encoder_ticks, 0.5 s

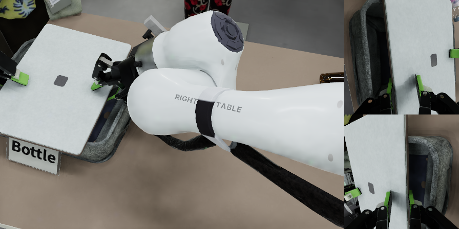R joints 36 52 27 -73 12 159 40, 512 325 84, 11 70 -71, -3 -71 -70, 32. L joints -32 -7 62 -138 -43 125 54, 482 501 95, 29 -57 -77, -2 -81 59, 40. Camera 27 58 747, 56 14 -81, 24 -97 0
2462,2636,2360,1220,2189,3856,2506,32,1680,1968,2748,482,1554,3474,2660,40

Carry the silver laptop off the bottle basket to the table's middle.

2476,2617,2348,1245,2185,3824,2531,0,1704,1903,2711,482,1622,3476,2590,0
